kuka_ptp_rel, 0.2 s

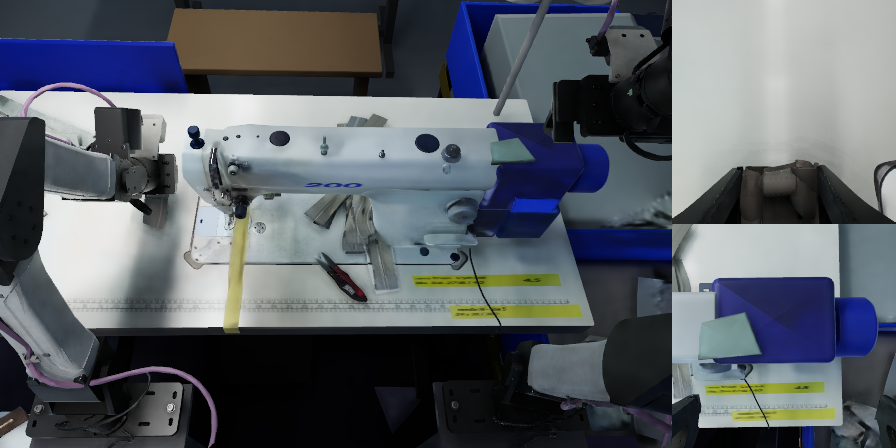R joints -14 75 91 -79 -5 -12, 276 -337 318, 47 -2 -88, -1 -100 2, 90. L joints 0 103 43 10 0 0, 410 282 42, 65 -1 -76, -1 -100 0, 36. Camera -134 -1 758, 52 -4 -85, -2 -100 4

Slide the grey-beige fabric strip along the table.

L: PTP_REL {A1 -0.01, A2 2.76, A3 1.48, A4 1.24, A5 0.07, A6 -0.08}
L: GRIP(31.8)
